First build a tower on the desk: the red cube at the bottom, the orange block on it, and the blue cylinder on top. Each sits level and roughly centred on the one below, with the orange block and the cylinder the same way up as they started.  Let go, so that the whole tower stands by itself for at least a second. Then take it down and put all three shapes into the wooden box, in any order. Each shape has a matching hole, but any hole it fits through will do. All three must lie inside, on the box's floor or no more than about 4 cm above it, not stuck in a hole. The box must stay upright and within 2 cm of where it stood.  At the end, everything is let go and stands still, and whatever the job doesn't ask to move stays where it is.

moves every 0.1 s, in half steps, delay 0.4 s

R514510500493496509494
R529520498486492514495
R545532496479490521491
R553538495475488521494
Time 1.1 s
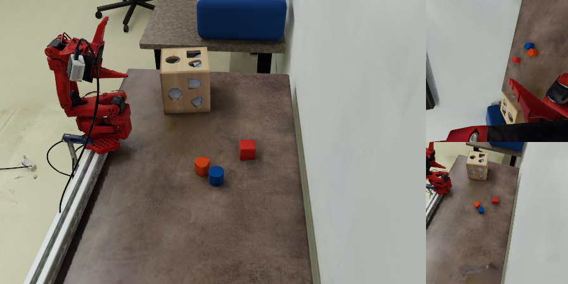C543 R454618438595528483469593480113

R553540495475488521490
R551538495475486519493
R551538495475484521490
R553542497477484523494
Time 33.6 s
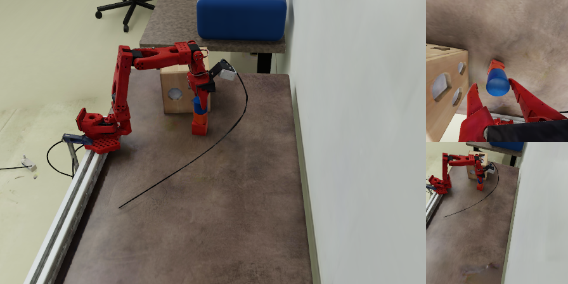C543 R491660461509600502531499405055

R503472494509510477500
R503472494509510477500
R501484494506508487500
R503492494503506494500
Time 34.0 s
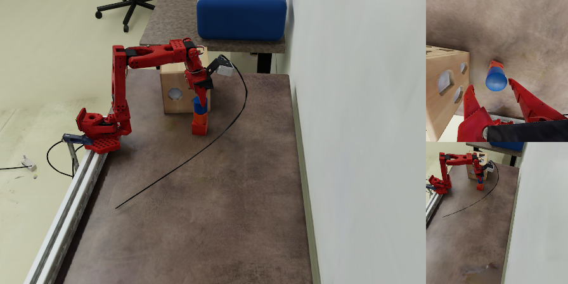C543 R491657460518598505529499404056

R503498494502506498500
R503498494502506498500
R503496494
R503496496
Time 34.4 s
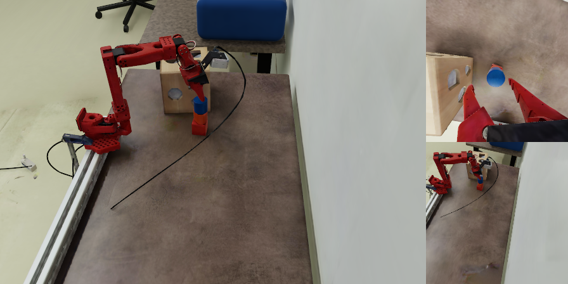C543 R491654460527596508527500404056

hold
hold
hold
hold
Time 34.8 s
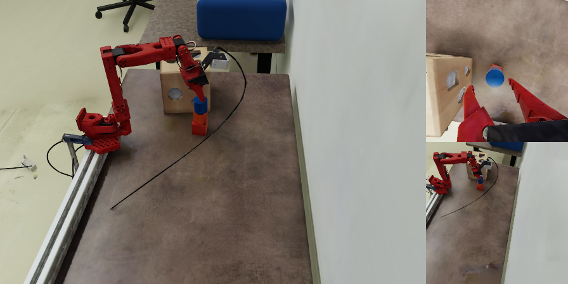C543 R491654460528596508526500403056

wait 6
R500510498
R501520494500502502500
R500526498
R497526504500498502500
R495524503
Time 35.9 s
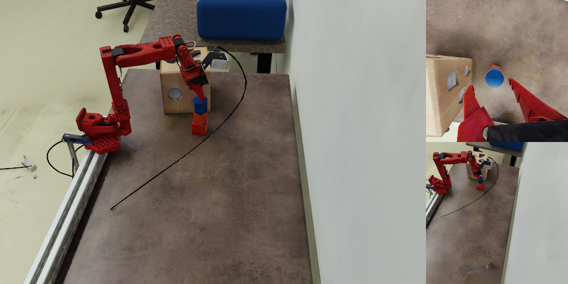C543 R491654459529596508524501403056

R495518505499496504500
R497516506
R497516504
R495518507499496504491
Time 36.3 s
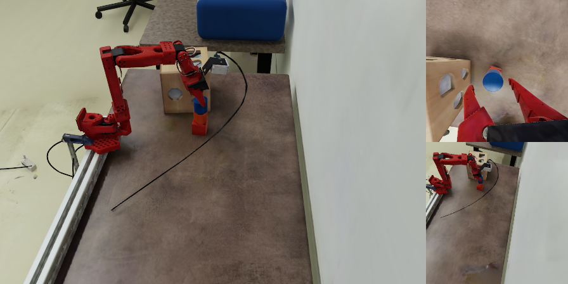C543 R492658459529595508523501403056

R494516511500494502491
R495512507500494502469
R495508505499496504474
R497504504500498502483
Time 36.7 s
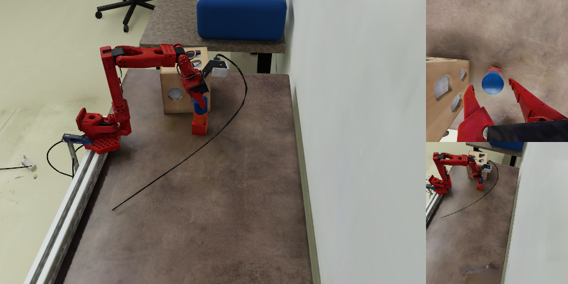C543 R492660459530595508524501403052

R497506504499498504488
R497506504500496502488
R495506503497496504488
R498504502
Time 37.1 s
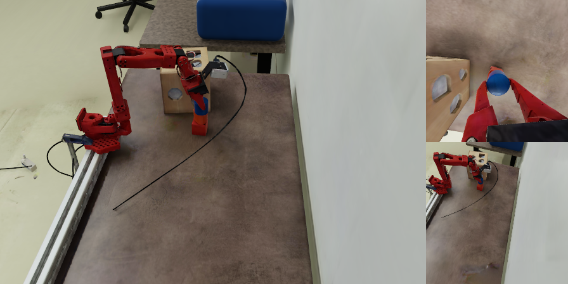C543 R492660460530595508524501403035

R498504502
hold
hold
R499476506500496498490
R500448514501492494490
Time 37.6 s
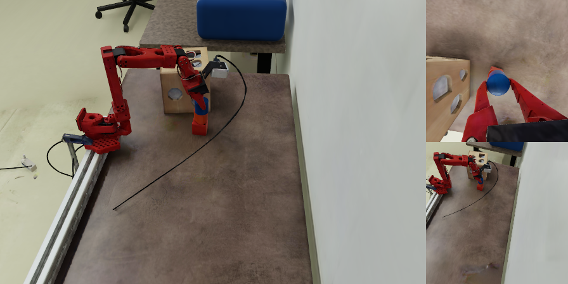C543 R492660460530595508525501403035

R498432528501486492490
R497426536503482492490
R492428543503478490490
R492430545504476488490
R486448546503474490490
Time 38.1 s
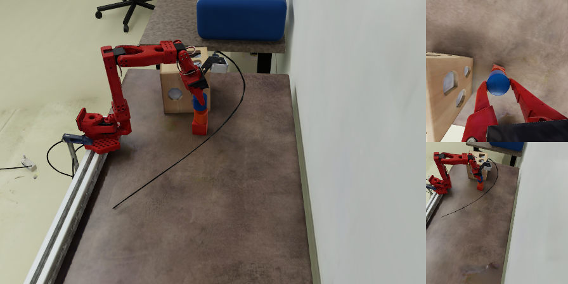C543 R491652464529595510532501405035

R485458548504474488490
R481474552506472489490
R478482556508472487490
R473490553505472491490
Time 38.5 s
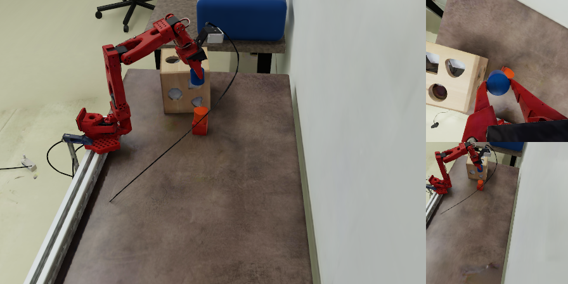C543 R489641473532593517545500411035

R471494551505472491490
R469488548508472489490
R472484541508474489490
R482484530507482491490
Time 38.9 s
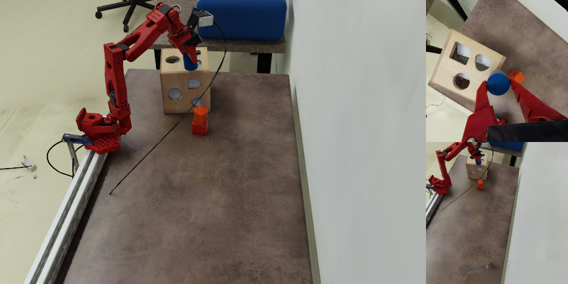C543 R482639485530592526564500423035

R485490522507486493490
R483492520507488493490
R483492518507488493490
R486492512505490495490
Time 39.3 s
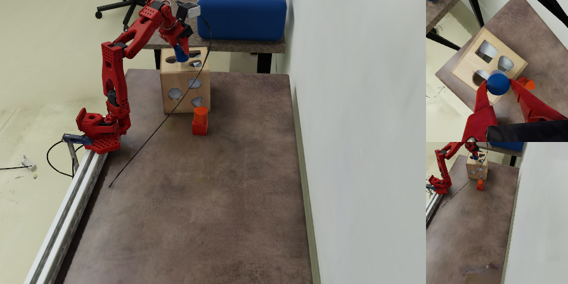C543 R477638492529590532575499433035

R488490511505492495490
R493488507505494495490
R497494504505496495490
R497498504505496495490
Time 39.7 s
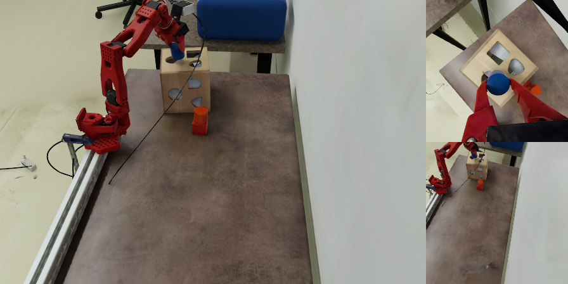C543 R474639496528589535579499439035

R495502503505496497490
R496496501505496495490
R500492500505498497490
R502488500505500495490
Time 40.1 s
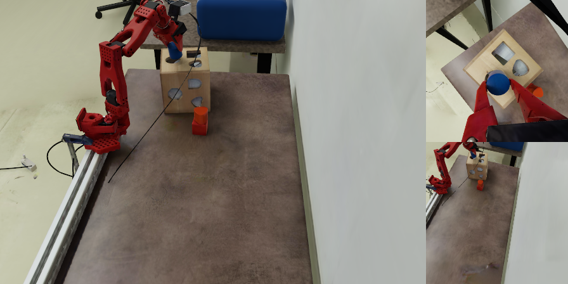C543 R473641498527589536581499442035

R502488500505500497490
R502488500505500495490
R502488500505500497490
R502490500
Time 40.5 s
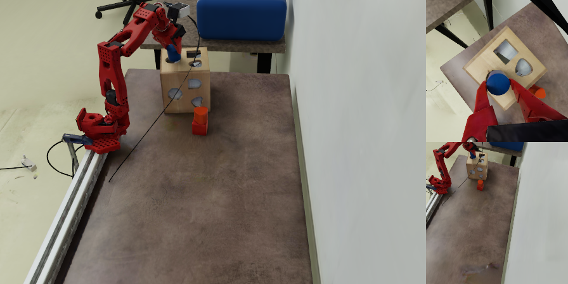C543 R472642498527589537582499443035

R500496498
hold
hold
hold
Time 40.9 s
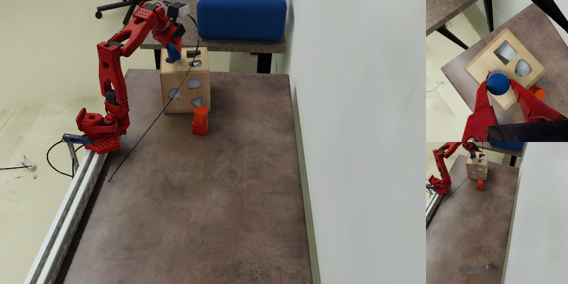C543 R472641498528588538582499443035

hold
R496504501502498500490
R490510503504498499490
R492514503
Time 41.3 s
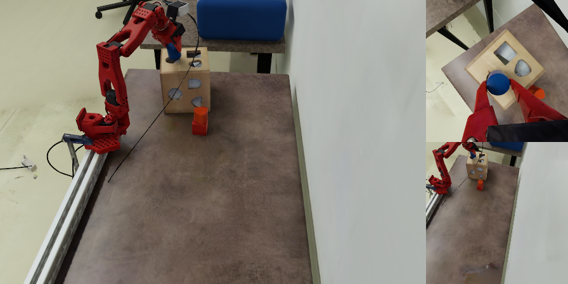C543 R472640498528588539582499443035

R496516501
R499514496
R495510491
R495504493
R500506500489502509490
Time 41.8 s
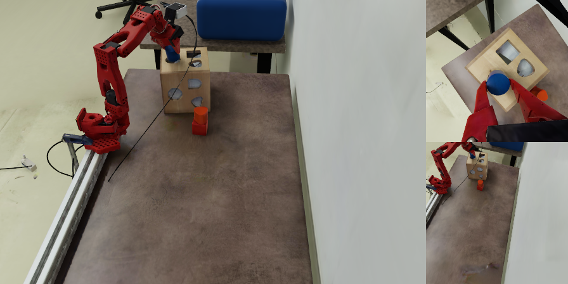C543 R471643498528587541583499444035

R502510502476502517490
R503514506476502517490
R503518506480502513490
R503514505485500510490
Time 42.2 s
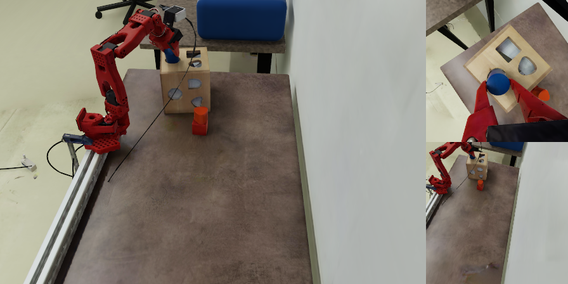C543 R471643498527588538583499444035

R502508502491502505490
R500504500
hold
R498504500
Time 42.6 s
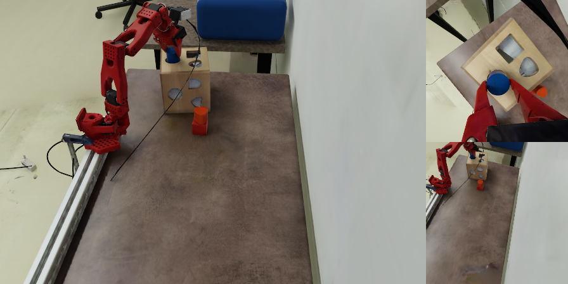C543 R471645498520594527583499444035

R500504500
hold
R502502498500502502514
R509500495500504500512
R507500495500504500519
R505498497500502500512
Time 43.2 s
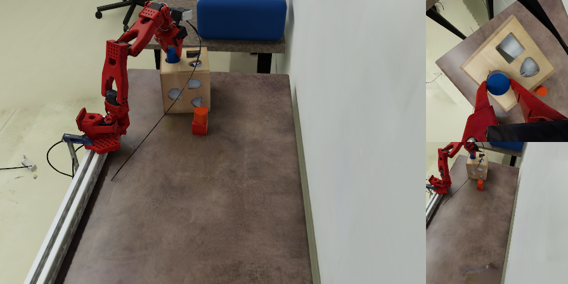C543 R471645498519594527583499444035

R512486489500506500508
R516474484500512500500
R531482468502522498500
R542496455504528499500
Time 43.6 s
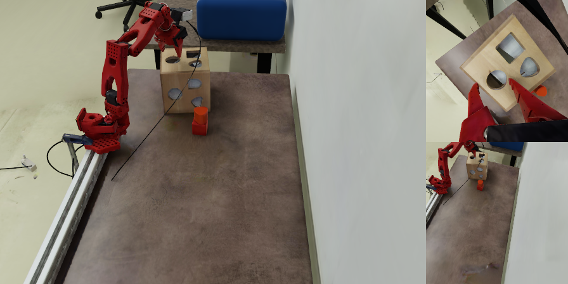C543 R471645499520594527583499444055

R544500443504532499500
R540492445507532495500
R536498442506534497500
R534500442506534497500
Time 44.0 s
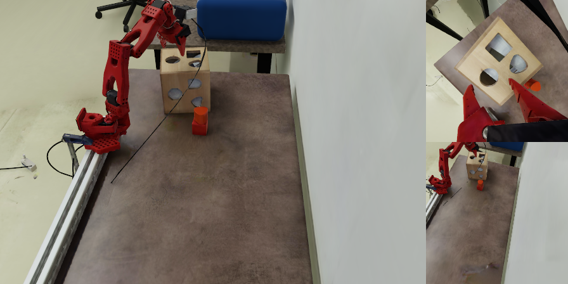C543 R478643491523594523574499433056

R528510441505532497500
R526516441505532497500
R520526442505530497500
R517532446505528495500
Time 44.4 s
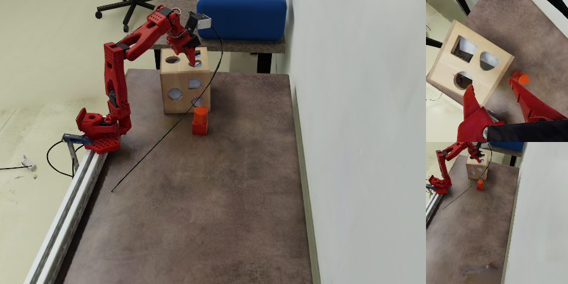C543 R485643479530593521557500418056

R510544453502524498500
R507544461502520498500
R505530475502514498500
R505524480502512498500
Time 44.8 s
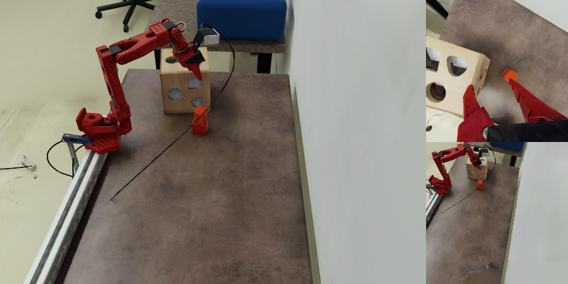C543 R489649468536592516540500408056

R504524482502512498500
R502524482502510498500
R502518486502508498500
R502514488502508498500
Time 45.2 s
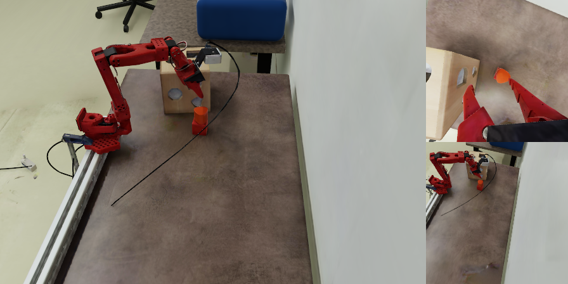C543 R490655464538591514533501406056

R501508492502506498500
R499510492500506502500
R501510492
R503514492500506502500
